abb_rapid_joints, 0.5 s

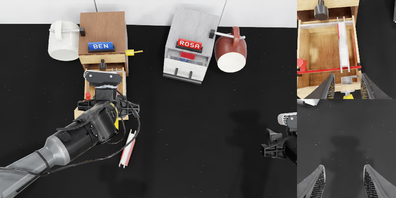R joints -19 49 -41 19 50 -32, 236 -322 187, 65 7 -76, 11 -99 0, 44. L joints -48 95 -71 36 48 -63, 347 73 138, 59 -3 -81, -6 -100 0, 30. Camera 22 -14 884, 40 -1 -92, -2 -100 0
T_ROB_R: MoveAbsJ [-18.9,48.8,-40.8,19.1,49.8,-31.8], vmax, fine, tool0;
T_ROB_R: g_MoveTo 44.3;
T_ROB_L: MoveAbsJ [-48.0,94.8,-71.0,35.7,47.8,-62.6], vmax, fine, tool0;
T_ROB_L: g_MoveTo 30.2;

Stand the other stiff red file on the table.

T_ROB_R: g_MoveTo 43.9;
T_ROB_L: MoveAbsJ [-44.6,100.7,-76.9,35.0,48.3,-62.4], vmax, fine, tool0;
T_ROB_L: g_MoveTo 29.2;
